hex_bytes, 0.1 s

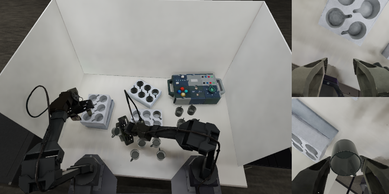R -173 877 315, -55 79 26, 28 47 -84, 48. L -348 788 365, 1 100 1, 92 -1 40, 46. Camera 1030, -2 85 53, 100 2 0

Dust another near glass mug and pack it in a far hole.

77B7117739EA70E714768800800800800800800510
